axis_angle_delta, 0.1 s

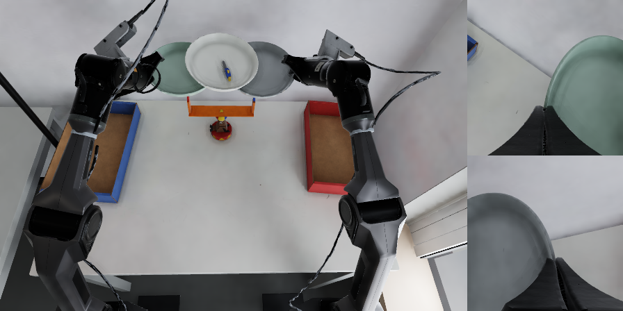R 552 -170 295, 68 31 -67, -6 -88 -47, 4. L 507 193 304, 65 -10 -75, 43 -77 47, 4. Camera -3 1 850, 48 -3 -87, 1 -100 3

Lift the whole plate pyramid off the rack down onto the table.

right position: -0.1 0.0 1.4; rotation: 0.76 -0.53 -0.37 0.8; gripper: 0.0
left position: -0.3 0.0 0.9; rotation: 0.65 0.72 0.23 0.6; gripper: 0.0
